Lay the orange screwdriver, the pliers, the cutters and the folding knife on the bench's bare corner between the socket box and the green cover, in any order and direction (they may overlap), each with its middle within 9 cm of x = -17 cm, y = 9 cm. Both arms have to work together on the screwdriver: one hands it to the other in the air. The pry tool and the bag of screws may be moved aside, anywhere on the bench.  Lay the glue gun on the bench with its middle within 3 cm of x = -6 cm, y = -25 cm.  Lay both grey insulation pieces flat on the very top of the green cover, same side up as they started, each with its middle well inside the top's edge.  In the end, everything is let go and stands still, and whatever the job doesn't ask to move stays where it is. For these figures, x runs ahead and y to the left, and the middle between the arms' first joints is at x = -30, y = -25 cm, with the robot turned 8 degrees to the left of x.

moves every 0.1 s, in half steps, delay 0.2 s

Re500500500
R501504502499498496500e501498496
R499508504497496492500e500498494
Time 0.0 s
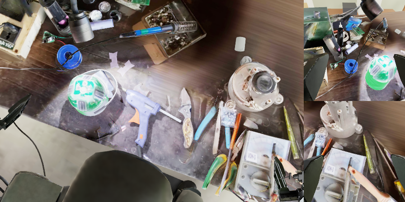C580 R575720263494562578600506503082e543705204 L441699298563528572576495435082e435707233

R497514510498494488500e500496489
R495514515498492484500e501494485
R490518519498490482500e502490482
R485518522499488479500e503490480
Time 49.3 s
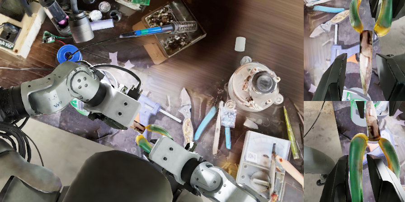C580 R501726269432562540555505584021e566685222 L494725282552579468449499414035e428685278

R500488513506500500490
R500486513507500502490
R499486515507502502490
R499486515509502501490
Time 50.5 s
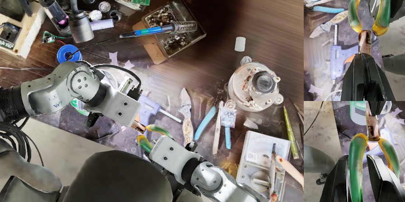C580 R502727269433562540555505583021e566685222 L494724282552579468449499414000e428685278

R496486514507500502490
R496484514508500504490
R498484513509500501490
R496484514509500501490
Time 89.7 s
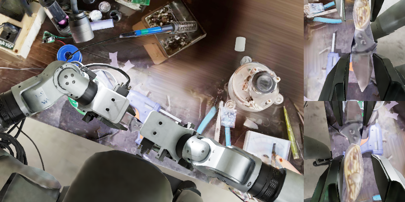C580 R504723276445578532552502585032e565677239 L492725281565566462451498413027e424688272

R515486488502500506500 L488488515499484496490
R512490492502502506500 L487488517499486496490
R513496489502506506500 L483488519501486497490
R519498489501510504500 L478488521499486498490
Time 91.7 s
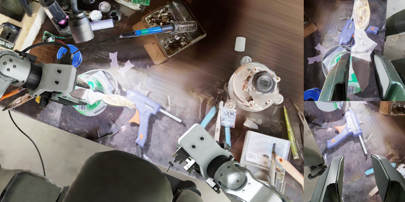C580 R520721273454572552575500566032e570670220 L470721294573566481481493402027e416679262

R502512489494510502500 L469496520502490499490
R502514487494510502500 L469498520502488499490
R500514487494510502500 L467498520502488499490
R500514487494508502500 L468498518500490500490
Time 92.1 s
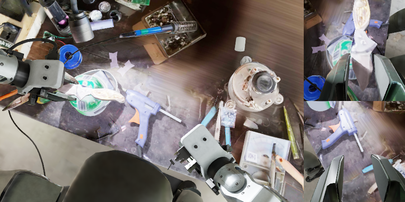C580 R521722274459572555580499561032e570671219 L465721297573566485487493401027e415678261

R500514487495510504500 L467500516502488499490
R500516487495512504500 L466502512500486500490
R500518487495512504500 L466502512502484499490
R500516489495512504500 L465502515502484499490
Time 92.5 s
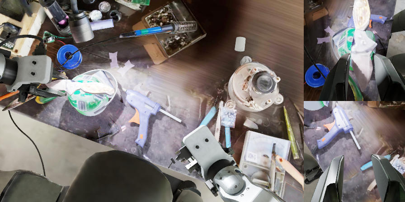C580 R523724273463573558584499555032e570672218 L459722298574567490493492401027e415678259

R502516489495512504500 L465502515502484499490
R502518489492512503500 L465502515502484499490
R500516487492510503500 L472502510502486499490
R502518487492512503500 L471504508502486499490
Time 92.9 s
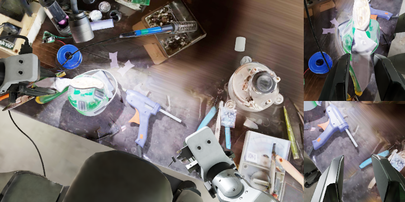C580 R524726273468573561588499548032e570673217 L454722300575566496502493400027e414679257

R505520485494514502500 L468506507502484499490e497492491
R504522486495516504500 L465506508501480497490e496492489
R504522488495516504500 L465506510501480497490
R505520490495516504500 L466504512503480497490
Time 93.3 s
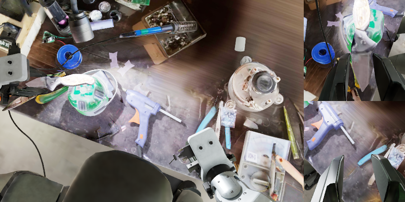C580 R526727273473573562591499541032e569674217 L450723301575566501508492401027e414679255

R502516489494510502500 L474504509502486499490
R502516489494510502500 L473506507502484499490
R504520486495514504500 L471510508502482499490
R505522483495516504500 L465512510503478501490
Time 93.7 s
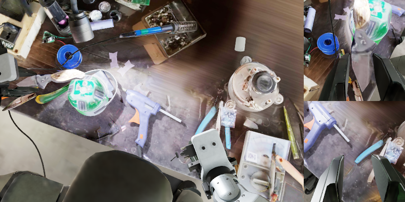C580 R528729273479573565595498533032e569676216 L445724302576565509518493402027e413679253

R505522485495516504500e499506496 L463514509503478501490
R506518487496516501500 L464512506501480502490
R505520485496516501500 L465516508503480501490
R507522483495516504500 L465518510501480502490
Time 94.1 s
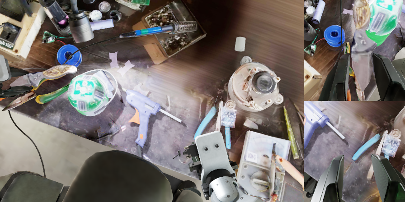C580 R530732272485574566597499523032e568678215 L441726303575564517528493404027e413680251

R507522483495516504500 L465522510501478504490
R507522485497516503500 L466526506499480504490
R505520485497516503500 L468526505499480504490
R507520485496514501500 L470528506499482504490
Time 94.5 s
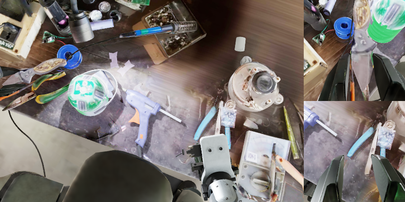C580 R533734271493574566599500511032e568679214 L435729305571564527540495408027e414682250

R507520485496514501500 L473530507499482504490
R507522483496514501500 L475532507500482506490
R505522483499514503500 L474534505498482507490
R505522483499512503500 L474532505498484507490
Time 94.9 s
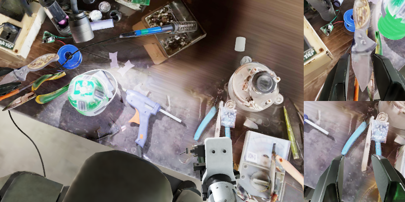C580 R535737270500575567600500501032e567681212 L431733307567565535550496413027e415685250

R504520486499512503500 L475532502498484507490
R502520487497508503500 L479530501498488505490
R498522488497506503500 L485528499498492505490
R498524488 L485528499498492505490
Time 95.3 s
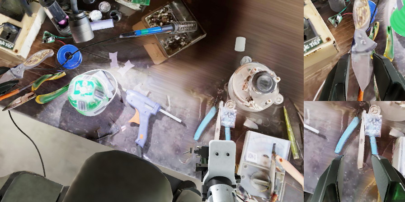C580 R537739269505574567600500493032e566683211 L429737308563566540556497417027e415687250

R495524487496502501500 L486528496498494505490
R495524487496502501500 L488526496497494503490
R493522487 L488524496499496503490
R493520487497502503500 L488522496498496505490
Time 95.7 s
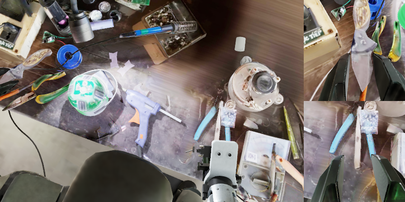C580 R539742269508574567599499489032e565685210 L428741309561567543559497420027e417689251

R493518487 L488520496498496505490
R491518486497502503500 L490518495497496503490
R491516486 L490516497
R491516486 L492516494497496503490
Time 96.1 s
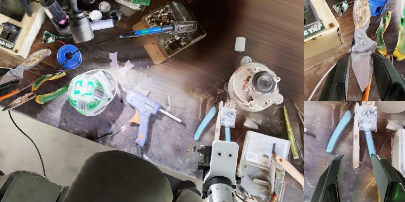C580 R540744269510574566599499486032e564686210 L427744310559567544561498421027e418691252

R493516487497500503500 L491518493
R492518488 L492518494
R489518487497500503500 L492518496499496504490
R489516487 L491518493
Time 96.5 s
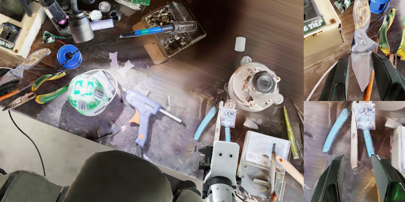C580 R540746269511574566599499485032e564687210 L426746310558567546563498422027e419693252

R491516486497500503500 L492516494
R491516486 L492516494497498503490
R491518486497500503500 L492518494497496503490
R489514487 L493514492
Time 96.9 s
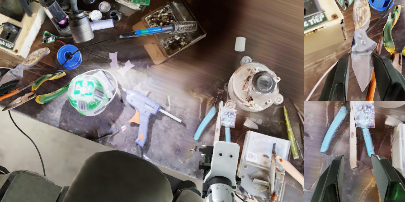C580 R541747269512574566599499483032e563688210 L426748311557567547564499423027e419694253

R487510488 L494510494
R487508488 L494506494
R486508486 L495506493
R486508486 L495506493
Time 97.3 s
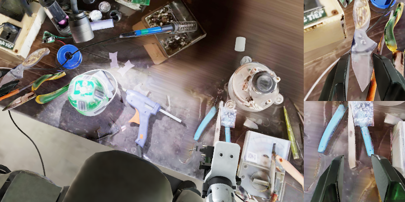C580 R541748269513574566598499482032e563689210 L425749310557568547565499424027e420694253

R487508488 L496506495
R487508488 L496506495
R487508488 L495506493
R487508488 L497506492
R487508488 L497506492
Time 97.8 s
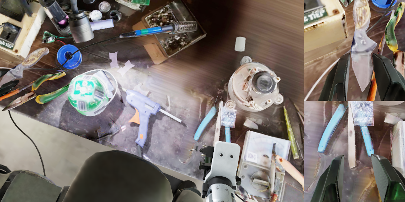C580 R541748269513574566598499482032e563689209 L425749310556568547565499424027e420694253

R487508488 L498504494
R488506491 L496506495
R492502494 L496506495
R494502496 L495506493
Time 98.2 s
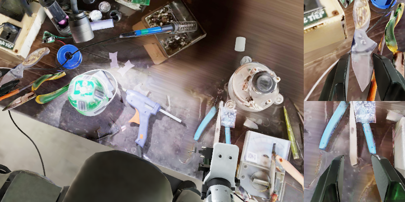C580 R540749268512575565599500483032e563689209 L426749310557568547565499424027e420694253

R497502497 L495506491
R497500497 L495506493
L498506494
L496506495
L495506493
L495506493
L495506493
L497506492
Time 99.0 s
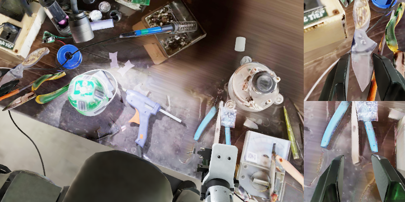C580 R540749267511575565599500483032e562689209 L425749310556568547565499424027e420694253

L495506493
L498506494
L497506492
L495506493
R500504500 L497508492
R500508500 L497510492
R500512500 L495512493
R498514501 L495512493
R499512503 L495512493
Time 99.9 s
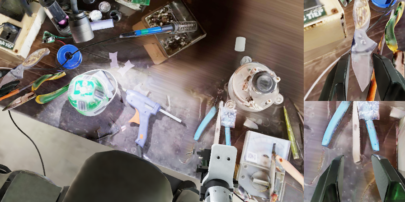C580 R539750267511575565599500484032e562689209 L425749310556568548565499424027e420695254

R501510502 L495510491
R501510502 L495510493
R499510503 L497512491
R499512503 L497512491
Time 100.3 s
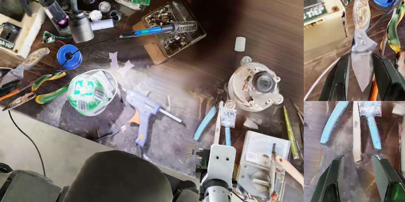C580 R539752267511575565599500484032e561691209 L425750311556568548565499424027e421695254

R500512500 L497512491
R500512500 L495512493
R501512502 L497516492
R499508503 L497514491
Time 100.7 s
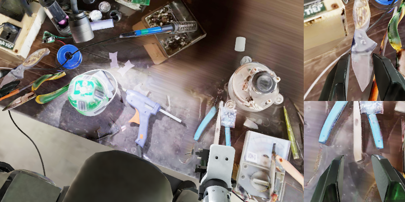C580 R539753267511575565599500484032e561691209 L425751311556568548565499424027e421696255

R501508502 L496512489
R501508502 L497510491
R500512500 L497512491
R499514498 L497512492
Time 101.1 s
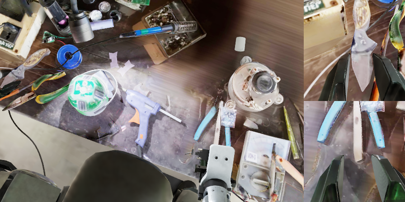C580 R539754267511575566599501483032e560692209 L425752310556568548566499424027e422697256

R500514494 L497510491
R500500500500500500500 L500500500500500500490
R500500500
hold
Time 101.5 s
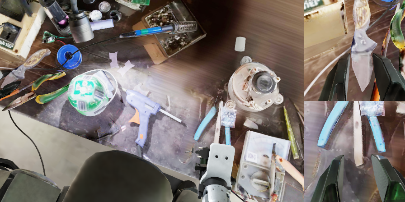C580 R539754269511573567599501483032e560693209 L425753311556567548566499424027e423697257

hold
R500502500500500500468 L497502497498500501514
R500502500500500500468 L497502497498500501510
R500502500500500500483 L497502497498500501507
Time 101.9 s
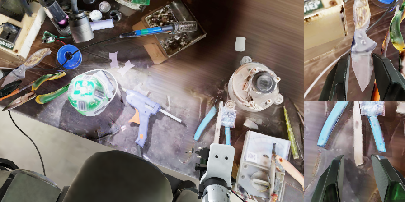C580 R539754268511573567599501483017e560693209 L426752311556567548565499424028e423697257

R500502500500500500490 L497504497
R500502500500500500490 L497502497
R500502500500500500490 L497502497
L499502496
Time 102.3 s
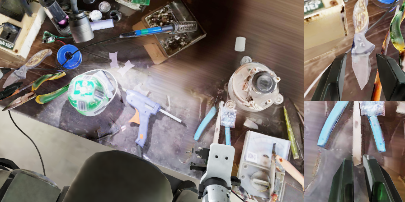C580 R539754268511573567599501483011e560693209 L426752311556567548566499424037e423697257

hold
L499502496
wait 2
R496494489500502500490 L500494500
R493490479500504500490 L500486500
R486484473500506500490 L503478503
R486480479 L503476508
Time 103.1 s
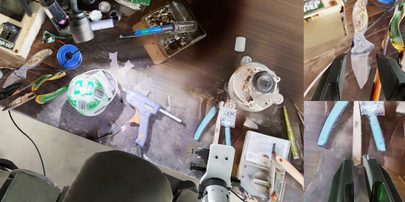C580 R539754267511573567598501482011e560693209 L426752310557568547565499424037e422696256

R487482481503504501490 L505472509502502499500
R488488479503506501490 L505468509
R486494477504506501490 L505464509499502498500
R486496479504506501490 L506462511
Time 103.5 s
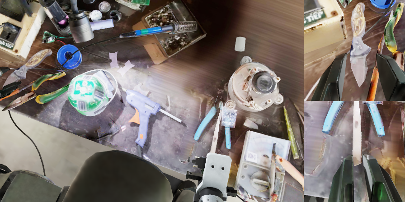C580 R537753262513574566598501479011e559692206 L426748310557568546564498423037e420694254

R488494489 L503472509
R492496494 L505474509501502497500
R492498496 L506472511
R492500496 L505468509499504498500
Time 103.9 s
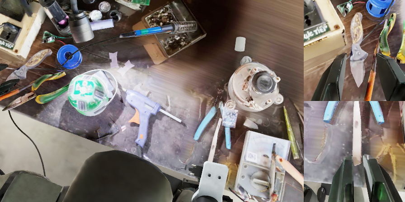C580 R536753259516574566597500476011e558692203 L427743311558568545563497422037e417690252

R494500496 L505470507
R494500496 L505470507
R492500496 L504474505499502498500
R493500498 L503478508
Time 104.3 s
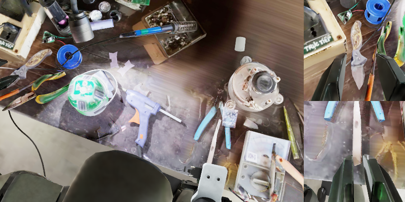C580 R535753258516573566597500476011e557693203 L428738312559568542561496421037e416687253

R496500499 L501480510
L503480508502502499500
R496500499 L502480506
R496500499 L502482506500502500500
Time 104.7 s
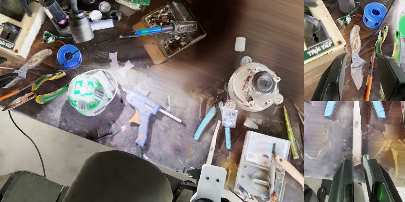C580 R535754258516573566597500476011e557693202 L428735313560568541560495420037e415685253

R496500499 L500482506
R496498499 L500484506
R494498500 L499484504501500497500
R494498500 L502484506
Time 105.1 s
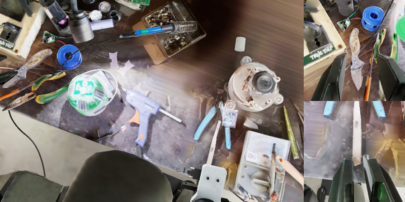C580 R535754258516573566597500476011e557693202 L429733313561569540559495419037e415684253

R496498499 L500484506
R496500499 L500484506500502500500
R496500501 L500484506
L500486506
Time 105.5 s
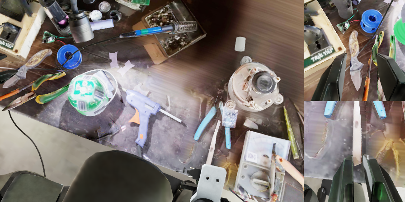C580 R535754258516573566597500476011e557693202 L429731313561569539558494419037e414683253

R496498499 L502484506
R496500499 L500484506
R496500499 L500486506502500499500
R496500499 L498490507
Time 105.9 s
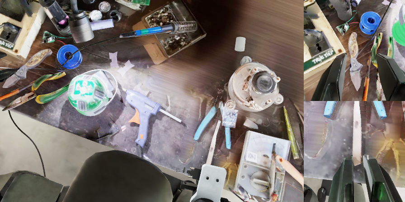C580 R535754258516573566597500476011e557693202 L430729314562569538557493418037e414682254

R496498499 L498492505
R496500499 L497494503
R496500499 L495494504
R497500499 L498494505
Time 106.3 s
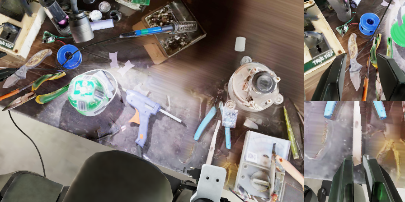C580 R535754258516573567597501476011e557693202 L430729314562569537557493418037e414681254

R497500497 L498494505
R497500499 L498496505
R497498499 L498494505
R497500497 L497496503
R497500497 L497496503
R497500499 L498494505
R497500499 L498494505
L498494505
L498494505
L498494505
L497496503
L497496503
L497498503
L497498503
L496498501
hold
L496498501
L497498503
L497498503
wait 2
R499500498500502500538
R500500500500502500538
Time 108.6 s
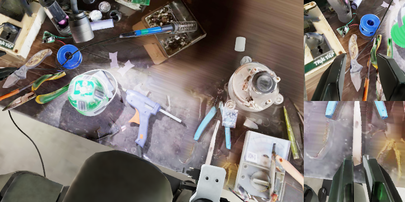C580 R535754258516573567597501476011e557693202 L430728314562569538557493418037e414681254

R500500500500502500528
R500500500499502498508
hold
hold
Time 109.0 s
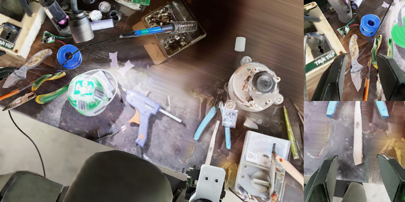C580 R534754258516573566597501476047e557693202 L430728314562569538557494418037e414681254

hold
R500476506
R504454511
R515446535503500501500
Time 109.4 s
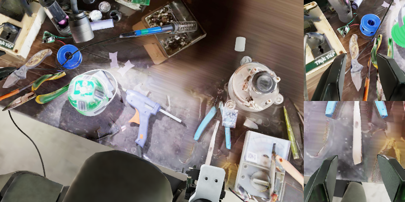C580 R534754257516573566597500476047e558693203 L430728314562569538557494418037e414681254

R524452557
R524464557503500501500
R529480558
R533492563501500502500
